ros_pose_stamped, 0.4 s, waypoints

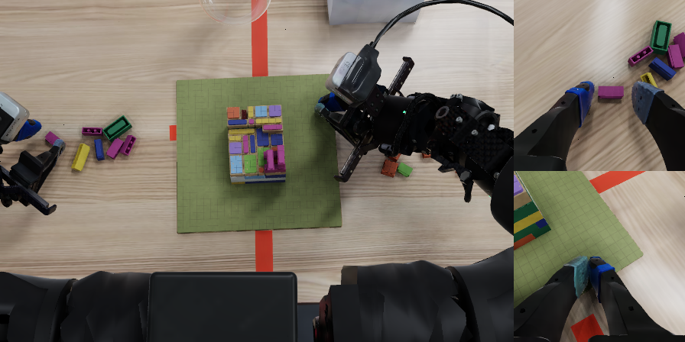R 317 -78 13, 41 67 -62, 85 -53 0, 0. L 284 249 27, 60 -49 -63, -63 -77 0, 33. Camera -15 -2 849, 29 1 -96, -3 -100 -1
right_pose: {position: {x: 0.3172, y: -0.0776, z: 0.0133}, orientation: {x: -0.787, y: -0.437, z: -0.380, w: 0.213}}
right_gripper: {position: 0.0000}
left_pose: {position: {x: 0.2840, y: 0.2486, z: 0.0273}, orientation: {x: 0.851, y: -0.304, z: 0.403, w: 0.143}}
left_gripper: {position: 0.0327}

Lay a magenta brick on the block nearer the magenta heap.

right_pose: {position: {x: 0.3184, y: -0.0761, z: 0.0151}, orientation: {x: -0.785, y: -0.436, z: -0.385, w: 0.214}}
left_pose: {position: {x: 0.2834, y: 0.2486, z: 0.0137}, orientation: {x: 0.853, y: -0.305, z: 0.400, w: 0.141}}
left_gripper: {position: 0.0336}
